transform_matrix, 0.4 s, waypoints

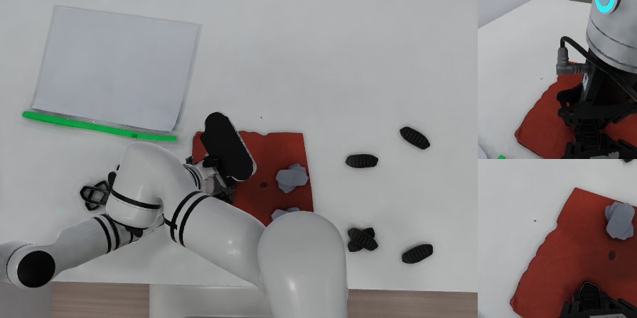R 312 -46 26, 7 -11 -99, -86 -52 -1, 28. L 298 -20 20, 35 -59 -73, -86 -51 0, 30. Camera 282 -191 843, 9 14 -99, 3 -99 -14
right matrix: 0.513 -0.855 0.073 0.312 -0.849 -0.518 -0.105 -0.046 0.128 -0.008 -0.992 0.026; gripper: 0.028
left matrix: 0.369 -0.863 0.346 0.298 -0.629 -0.506 -0.591 -0.020 0.685 0.001 -0.729 0.020; gripper: 0.030

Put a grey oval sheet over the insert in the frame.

right matrix: 0.460 -0.888 0.003 0.316 -0.888 -0.460 -0.003 -0.056 0.004 -0.001 -1.000 0.040
left matrix: 0.368 -0.863 0.346 0.298 -0.629 -0.505 -0.591 -0.020 0.685 0.000 -0.729 0.020; gripper: 0.021
